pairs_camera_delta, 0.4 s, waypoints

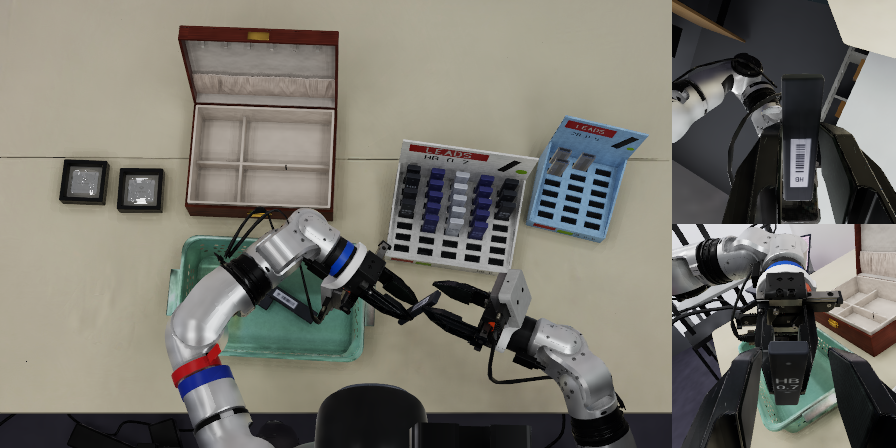R 128 96 1170, -91 -38 18, 41 -69 60, 38. L 96 111 1202, 80 58 14, 41 -70 58, 19. Camera 1367, 0 -28 -96

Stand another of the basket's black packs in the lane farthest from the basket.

R: position x=-3 y=+2 z=+0 rotation rx=+0.1 ry=-0.3 rz=-0.8 grip=-31 | L: position x=+1 y=+0 z=-1 rotation rx=+0.0 ry=+0.0 rz=+0.3 grip=-12
